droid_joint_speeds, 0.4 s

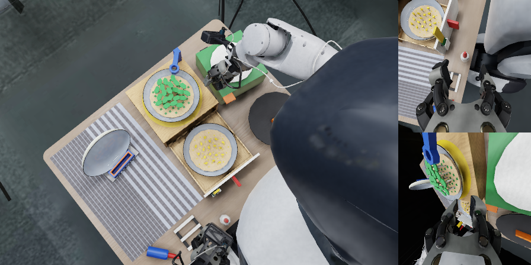R joints -64 -57 61 -96 -11 43 60, 426 -121 159, 24 52 -82, -29 -76 -57, 28. L joints 148 -48 -88 -127 104 -35 2, 66 155 132, 18 -69 -70, -97 -26 0, 65. Camera 176 135 1134, 15 -13 -98, -65 -76 0

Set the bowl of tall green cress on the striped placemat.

[0.02, -0.10, 0.04, 0.06, -0.06, 0.11, 0.03, 0.78, 0.00, 0.00, 0.00, 0.00, 0.00, 0.00, 0.00, 0.45]
